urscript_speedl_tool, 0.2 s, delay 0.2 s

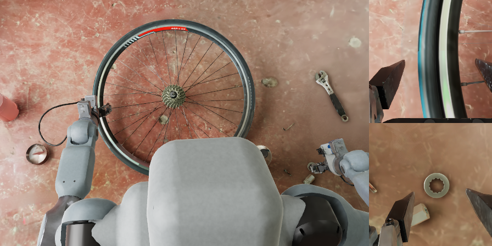R 535 1379 246, -6 98 17, 95 0 32, 62. L -365 1359 502, -6 76 64, 100 1 8, 81. Camera 1432, 0 96 29, 100 0 0

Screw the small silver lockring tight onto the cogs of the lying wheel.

speedl(in_tool([-0.001, 0.003, 0.015, 0.00, 0.00, 0.00]), a=5) # right
rq_move(101) # right
speedl(in_tool([0.000, 0.000, 0.000, 0.00, 0.00, 0.00]), a=5) # left
rq_move(52) # left
